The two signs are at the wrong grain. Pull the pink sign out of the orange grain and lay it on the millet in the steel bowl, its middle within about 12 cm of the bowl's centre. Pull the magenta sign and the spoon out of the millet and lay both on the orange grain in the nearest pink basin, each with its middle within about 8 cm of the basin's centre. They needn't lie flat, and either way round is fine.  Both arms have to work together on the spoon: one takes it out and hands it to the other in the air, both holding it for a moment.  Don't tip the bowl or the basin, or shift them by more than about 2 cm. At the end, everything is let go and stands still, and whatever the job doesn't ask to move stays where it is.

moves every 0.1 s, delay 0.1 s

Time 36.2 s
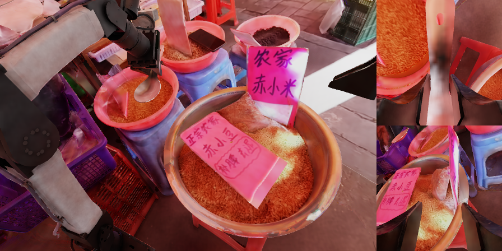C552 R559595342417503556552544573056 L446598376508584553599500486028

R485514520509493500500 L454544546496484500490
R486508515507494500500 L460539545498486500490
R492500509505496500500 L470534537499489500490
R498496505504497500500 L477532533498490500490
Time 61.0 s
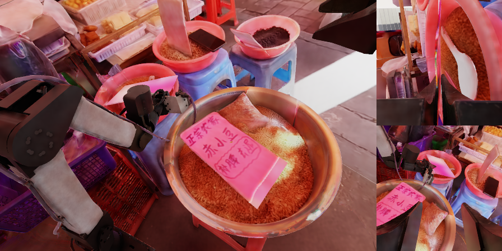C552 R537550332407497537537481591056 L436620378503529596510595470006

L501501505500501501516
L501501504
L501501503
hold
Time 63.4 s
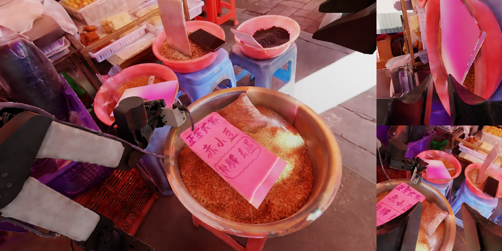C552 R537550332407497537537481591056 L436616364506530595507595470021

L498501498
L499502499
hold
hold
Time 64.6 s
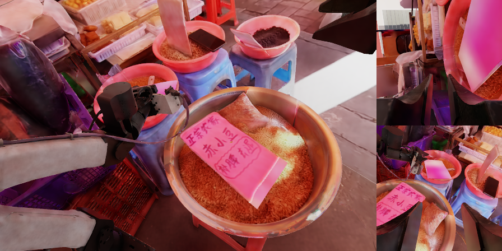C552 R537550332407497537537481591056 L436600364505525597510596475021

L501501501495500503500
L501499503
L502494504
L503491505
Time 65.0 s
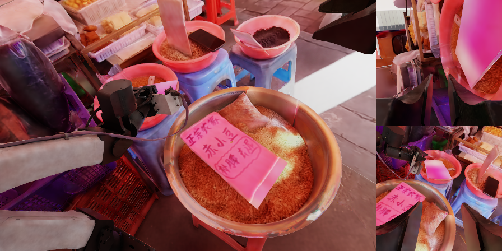C552 R537550332407497537537481591056 L435602363504531595508595469021

L503489506
L502490505
L502495503
hold
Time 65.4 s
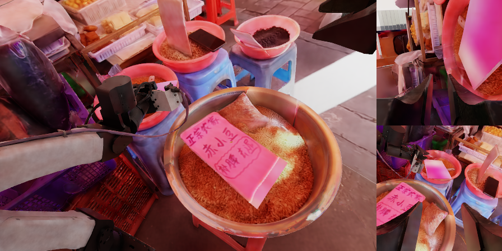C552 R537550332407497537537481591056 L436599364505529596509595470021

hold
hold
hold
hold
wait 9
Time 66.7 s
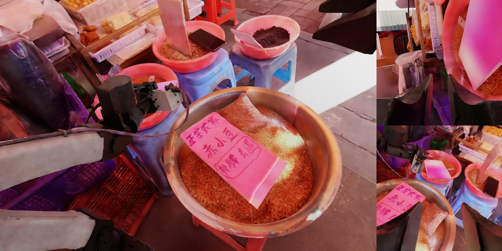C552 R537550332407497537537481591056 L436599364505529595508595470021

done
